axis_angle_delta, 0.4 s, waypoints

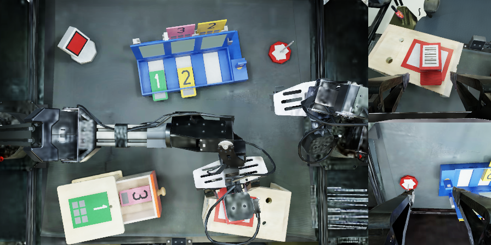R 96 -256 204, 17 5 -98, -15 99 2, 54. L -135 -125 179, -64 -18 -74, -20 98 -6, 62. Camera -1 1 853, 5 -2 -100, 0 -100 2

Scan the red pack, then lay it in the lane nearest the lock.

right position: 0.3 0.0 -0.3; rotation: -0.98 0.11 -0.16 1.2; gripper: 5.4
left position: -0.4 0.0 0.2; rotation: -0.99 0.09 -0.12 0.3; gripper: 6.2
